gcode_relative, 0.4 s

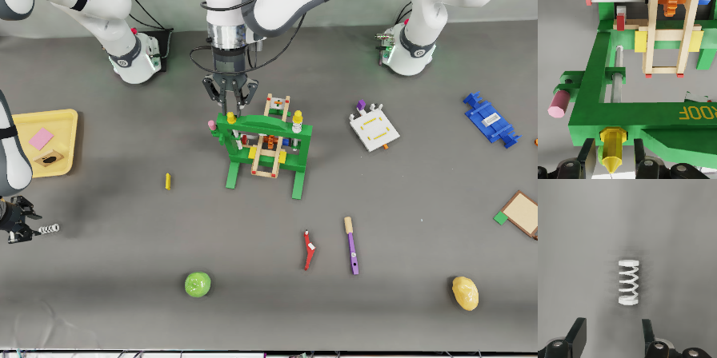R 642 -716 104, 2 -2 -100, -98 -20 -1, 45. L 391 -86 326, 47 -8 -88, 15 99 -1, 32. Camera 827 39 1061, -32 -4 -95, 0 100 -4

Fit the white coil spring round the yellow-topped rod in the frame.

T1 G91 G1 X-0.3 Y0.3 Z0.4 A0.0 B0.0 C0.0 S45.6
T2 G91 G1 X-0.4 Y-0.4 Z-0.3 A-0.3 B0.1 C0.0 S32.4
